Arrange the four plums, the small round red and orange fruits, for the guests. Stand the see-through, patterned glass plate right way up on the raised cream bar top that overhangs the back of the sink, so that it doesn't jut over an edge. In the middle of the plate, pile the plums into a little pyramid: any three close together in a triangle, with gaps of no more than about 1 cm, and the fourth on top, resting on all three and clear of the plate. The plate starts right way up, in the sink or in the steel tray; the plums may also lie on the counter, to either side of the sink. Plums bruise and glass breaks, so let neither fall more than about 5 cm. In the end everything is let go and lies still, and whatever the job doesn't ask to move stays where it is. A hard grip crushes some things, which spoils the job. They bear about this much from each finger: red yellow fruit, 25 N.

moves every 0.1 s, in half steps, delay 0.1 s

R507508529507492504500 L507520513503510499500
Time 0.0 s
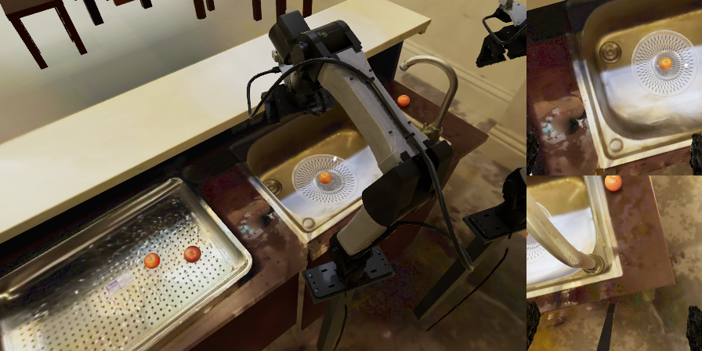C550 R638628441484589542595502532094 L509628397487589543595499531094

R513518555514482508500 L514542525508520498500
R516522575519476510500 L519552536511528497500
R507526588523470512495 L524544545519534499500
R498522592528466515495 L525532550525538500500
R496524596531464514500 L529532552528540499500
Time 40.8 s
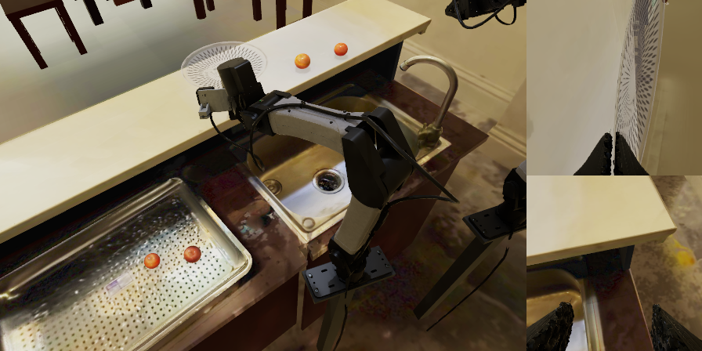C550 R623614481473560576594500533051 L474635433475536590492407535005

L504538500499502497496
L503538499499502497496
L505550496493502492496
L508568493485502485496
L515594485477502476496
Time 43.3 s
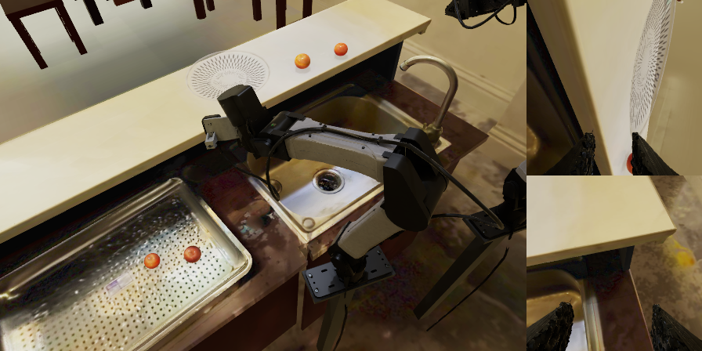C550 R623614481473559576594500533051 L479637413479541589485409538025

L524518481486502483500
L523520483487502486500
L520522484489500487500
L517524484491500488500
L513524489491500488500
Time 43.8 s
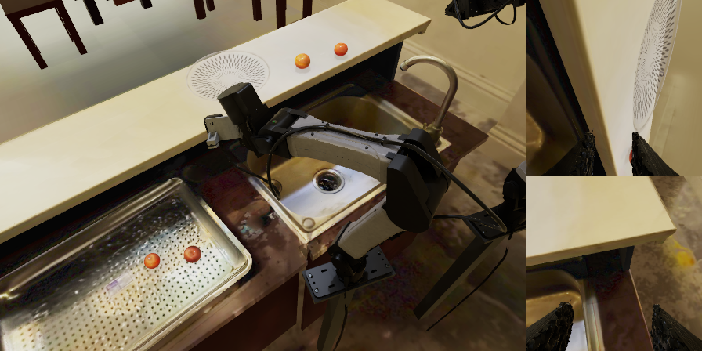C550 R623614481473559576594500533051 L482637412481544588483410541025

L509522491492500489500
L505516496495498493500
L499508497
L498504499
L497504501
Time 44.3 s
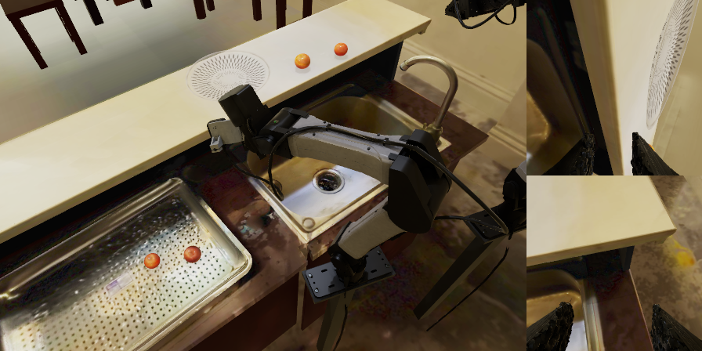C550 R623614481473559576594500533051 L483639411483547586479413544025

L497502501
L497502501
L497502501
L497502501
L497502501
L497502501
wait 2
L497502501
L516496517492508514505
L534490534486516526505
L553478549482524538507
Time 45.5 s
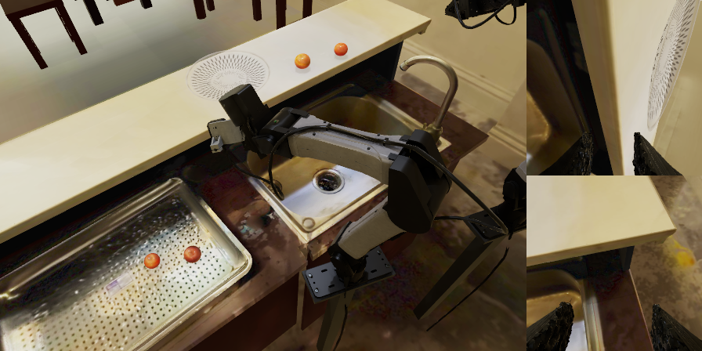C550 R623614481473559576594500533051 L485640413483549586483413546030

L557470554478526545505
L555470550479524548508
L551478548477524547506
L529494530480514532500
L528498529478514532505
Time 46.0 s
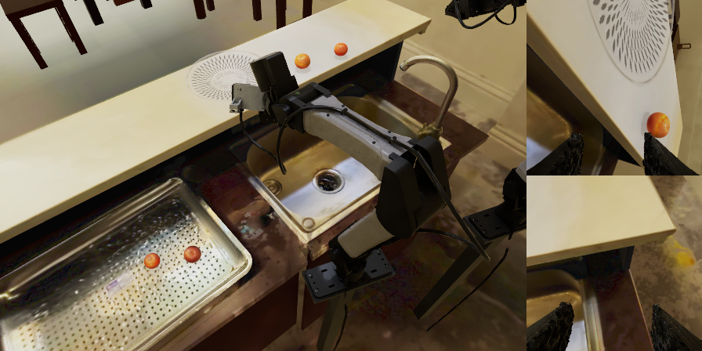C550 R623614481473559576594500533051 L499632425487551585514416553039

L537496533478516536505
L533494531481516531500
L538490534482518533505
L537490536480518537505
L529494530483516532500
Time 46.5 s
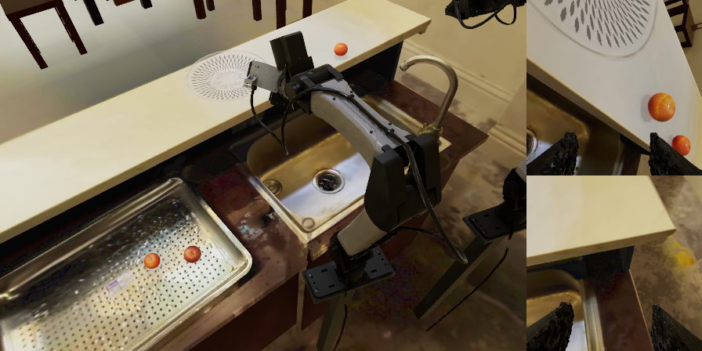C550 R623614481473559576594500533051 L507629432487555582534425556048

L539492533484518534506
L540494535482518538506
L531494531483516532500
L538492534484518534505
L538494534482518538505
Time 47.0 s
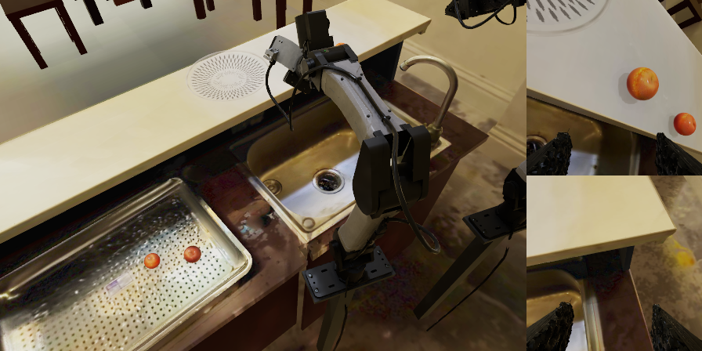C550 R623614481473559576594500533051 L516626439488557581552434554054

L532496529485514533500
L541498534483518536505
L541498534483518541505
L532498529485514535500
L539500533485518537506
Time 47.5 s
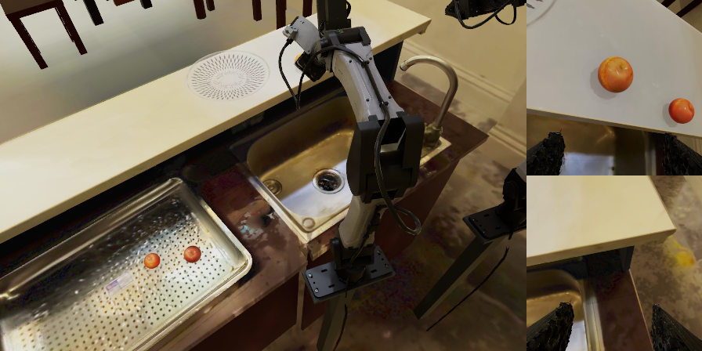C550 R623614481473559576594500533051 L526623447487559580569448550062

L540500535483518541505
L530498532485514535500
L541504534484518539505
L540506535483518543505
L529504530487514536500
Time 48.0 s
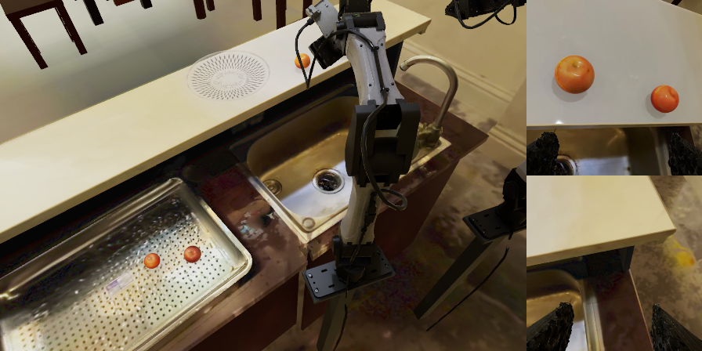C550 R623614481473559576594500533051 L535620455485560579582464543070

L538508534487518536500
L538508539485518540500
L533504536488514535500
L542516541487518536500
L538526539487516536500
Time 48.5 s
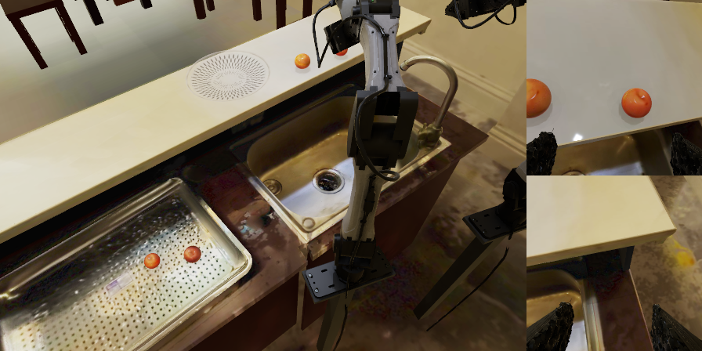C550 R623614481473559576594500533051 L545618463484559579592480534071

L533524540488514535500
L523536537489510528500
L506538531490506522500
L495538529492504519500
L497530530495504513500
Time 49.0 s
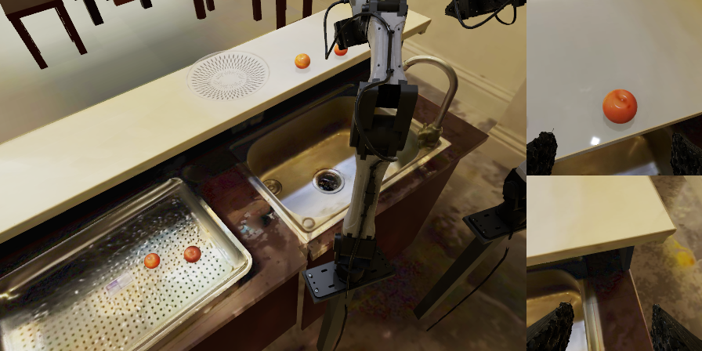C550 R623614481473559576594500533051 L551623470482560578596494527071

L497524530498502512500
L497518530501502512500
L498512529501502510500
L498510529502502508500
L497514530502502508500
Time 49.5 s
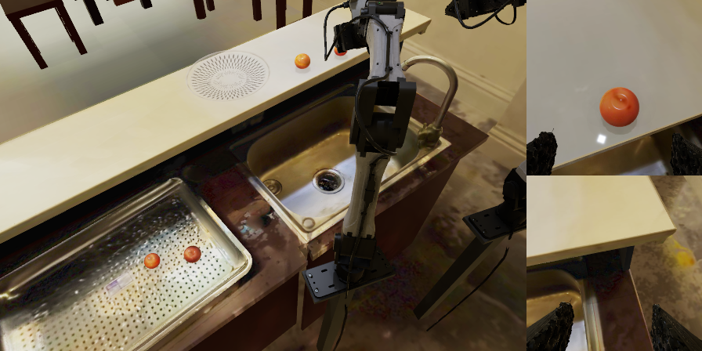C550 R623614481473559576594500533051 L551627472482561577597497525071

L498512529502502508500
L498508524502502508500
L498506520501500507500
L498504517501500507500
L499504515501500507500
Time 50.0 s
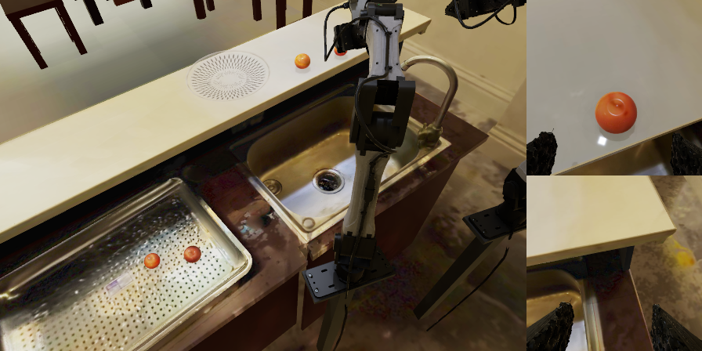C550 R623614481473559576594500533051 L551628474482561577597498524072

L497506514501500507500
L496506512501500507500
L498502508
L498498504
L499496502
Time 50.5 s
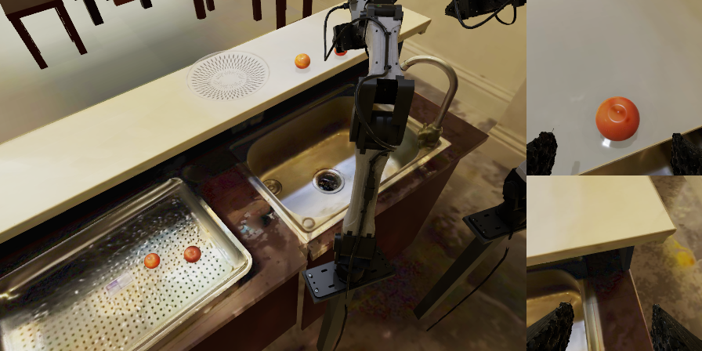C550 R623614481473559576594500533051 L551629476480560577597501524071

hold
hold
hold
hold
L501514512501500498500
L500526525
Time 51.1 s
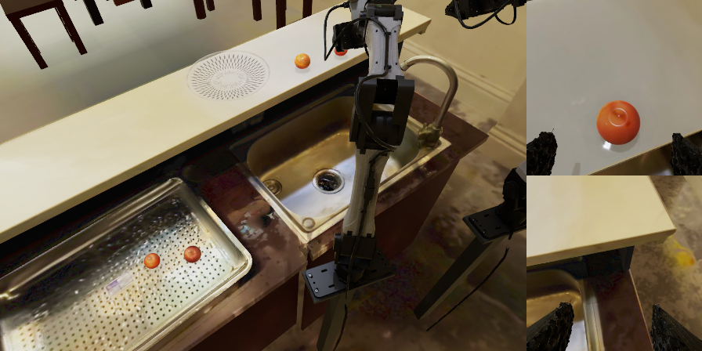C550 R623614481473559576594500533051 L551629476480559578597501524072

L499544531
L497560535
L495564531
L491566529
L491562525494502499495
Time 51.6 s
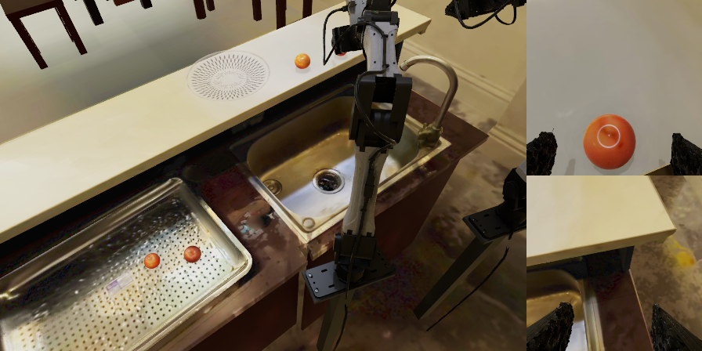C550 R623614481473559576594500533051 L551634482479557579597501525072

L493556521494502499495
L495546513494502499495
L498538508495502497495
L501534503495504497495
L500534500492504498495
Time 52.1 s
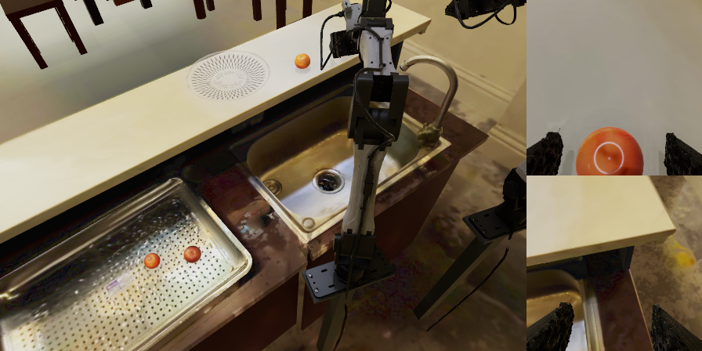C550 R623614481473559576594500533051 L550638485479557579597501525063

L498534499492504498495
L499532497492502498495
L499532497492502498495
L501530498492504498495
L503522499495504497495
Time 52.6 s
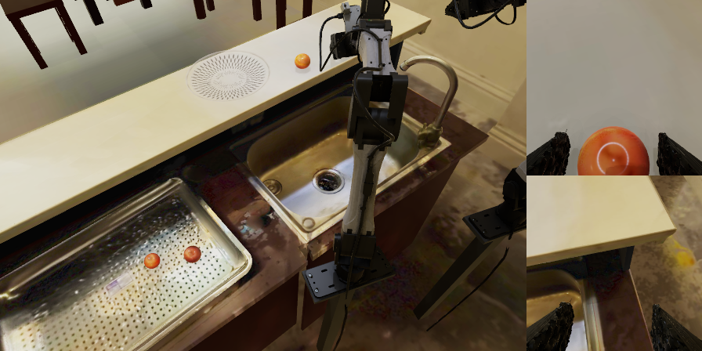C550 R623614481473559576594500533051 L549640485478558579597502526055

L504514500496502498495
L504504500498502499495
L503500499500500500495
L503498499500500500495
L503496499500500500495
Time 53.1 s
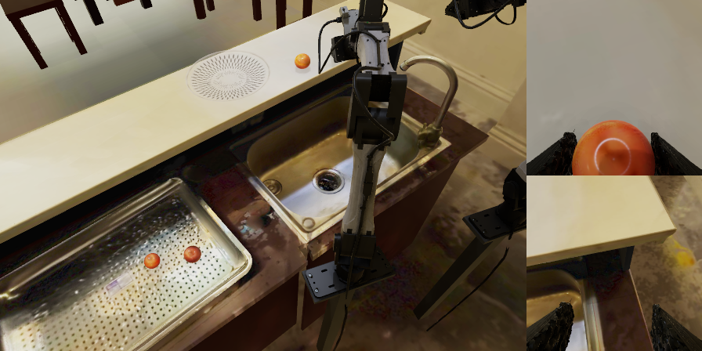C550 R623614481473559576594500533051 L549643485480560577597501525045

L503496499500500500495
L503496499500500500495
L503496499500500500495
hold
hold
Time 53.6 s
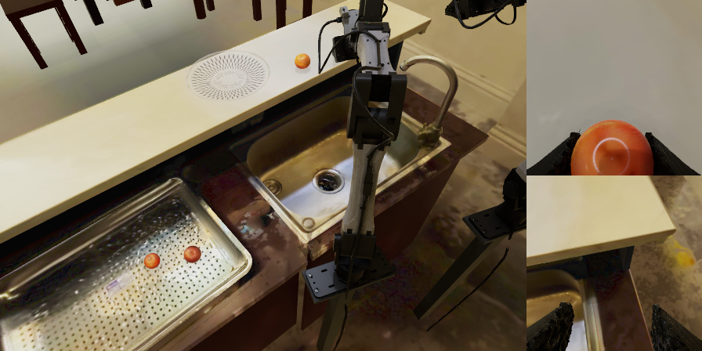C550 R623614481473559576594500533051 L549643485480560577597501524040

hold
L498482495497500501508
L499468490495500502500
L489438478
L479416468498500499500
L450416450
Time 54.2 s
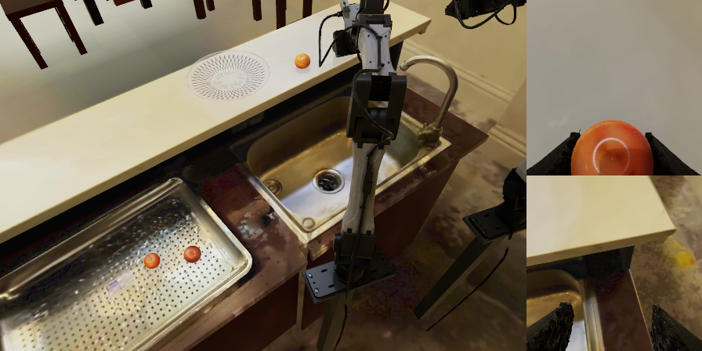C550 R623614481473559576594500533051 L549637485480560577597501524040

L423424436
L407434427496498500500
L411424425
L428424427504500500500
L434438433
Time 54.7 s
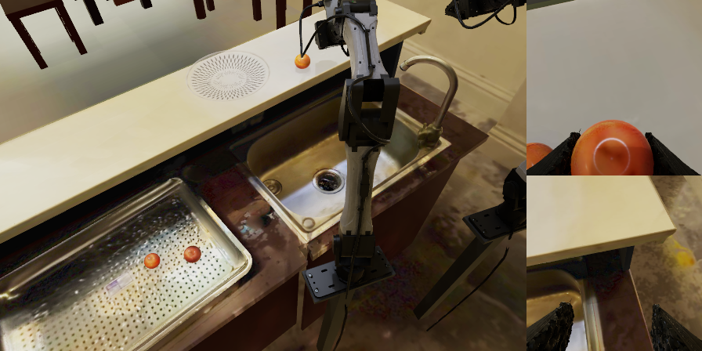C550 R623614481473559576594500533051 L532626476477562575596501528040

L435452435
L431460438500502500500
L430462437
L431460438504502500500
L434462437
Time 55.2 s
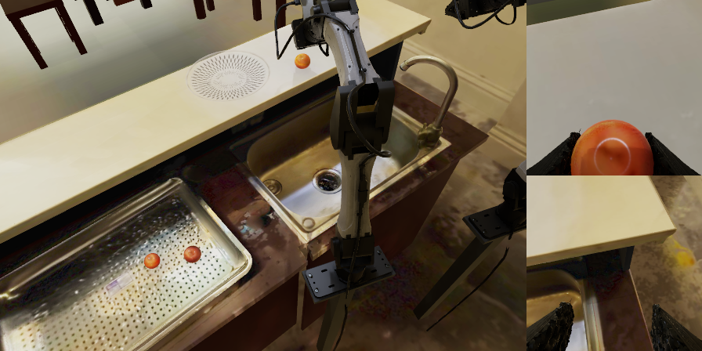C550 R623614481473559576594500533051 L518623469476563574595501530040

L433460439506502501500
L433460443508502502500
L436462445508502502500
L435466449510502503500
L434468453512502504500
